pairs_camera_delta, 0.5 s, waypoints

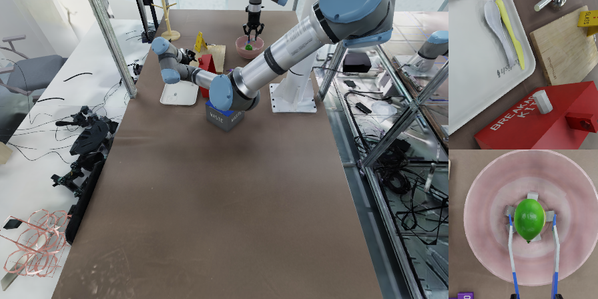R 186 -734 1551, 1 62 78, 100 -6 3, 42. L -179 -453 1320, 34 1 94, 41 -90 -14, 87. Camera 1005, 0 -58 -81

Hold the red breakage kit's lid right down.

R: grip=-1 | L: position x=+3 y=-4 z=+20 rotation rx=+0.0 ry=+0.1 rz=+0.0 grip=-40
